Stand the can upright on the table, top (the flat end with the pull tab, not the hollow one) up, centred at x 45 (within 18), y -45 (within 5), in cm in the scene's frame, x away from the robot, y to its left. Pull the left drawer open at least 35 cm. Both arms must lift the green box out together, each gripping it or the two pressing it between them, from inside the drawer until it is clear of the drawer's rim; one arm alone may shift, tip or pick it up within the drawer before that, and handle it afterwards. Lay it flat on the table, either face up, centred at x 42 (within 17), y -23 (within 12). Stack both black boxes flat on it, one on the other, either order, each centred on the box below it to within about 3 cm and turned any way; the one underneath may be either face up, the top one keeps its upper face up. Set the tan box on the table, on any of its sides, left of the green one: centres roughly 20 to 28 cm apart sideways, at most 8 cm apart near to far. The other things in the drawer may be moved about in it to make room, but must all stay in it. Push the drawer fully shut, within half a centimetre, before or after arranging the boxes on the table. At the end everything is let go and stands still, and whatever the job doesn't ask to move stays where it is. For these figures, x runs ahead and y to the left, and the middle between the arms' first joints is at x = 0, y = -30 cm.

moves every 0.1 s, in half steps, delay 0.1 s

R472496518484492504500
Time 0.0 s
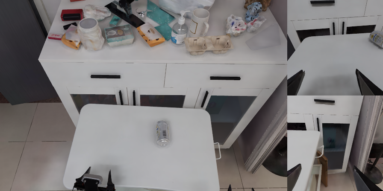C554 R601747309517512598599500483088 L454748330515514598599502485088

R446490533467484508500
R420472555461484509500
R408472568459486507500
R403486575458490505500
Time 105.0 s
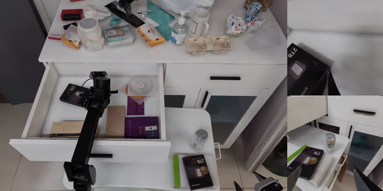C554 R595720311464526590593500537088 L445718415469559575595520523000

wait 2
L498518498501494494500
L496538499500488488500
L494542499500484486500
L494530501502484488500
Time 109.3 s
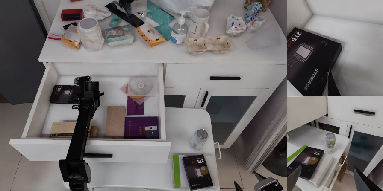C554 R595720311464526590593500537088 L426727413453560565587522543000

L430448471510468517500
L427436469514466514500
L427430467514466514500
L427438465514468514500
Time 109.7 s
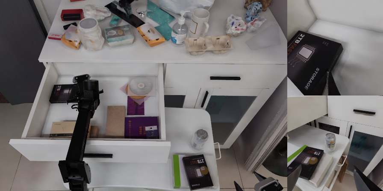C554 R595720311464526590593500537088 L425723413452557566587519546000

L429446465512470513500
L427452469509472511500
L426456471508474511500
L426458471506480511500
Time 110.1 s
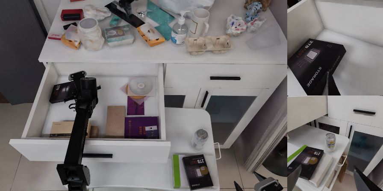C554 R595720311464526590593500537088 L423714412449551569584514552000

L424464474504484512500
L424470476501486510500
L426480477497488508500
L429490479495492509500
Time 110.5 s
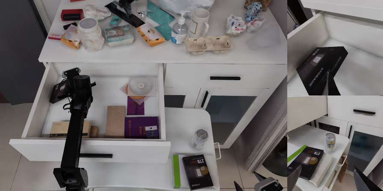C554 R595720311464526590593500537088 L419706412449546573584510553000

L433496481493494507500
L435502482493496507500
L437510484493498505500
L442516485490502503500
